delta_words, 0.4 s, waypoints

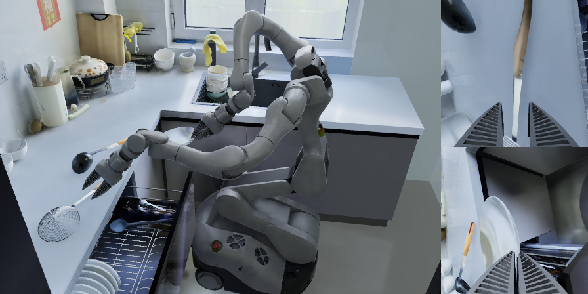R -121 1032 1585, -67 71 19, 66 70 -27, 3. L -511 1059 1240, -68 73 1, 69 64 -33, 41. Base. Camera 1109, 0 56 83, 100 0 0

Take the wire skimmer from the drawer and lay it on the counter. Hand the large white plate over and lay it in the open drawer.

R right 0 tipright 1 close 3 L right 7 up 8 away 3 ccw 1 open 1 B500500499
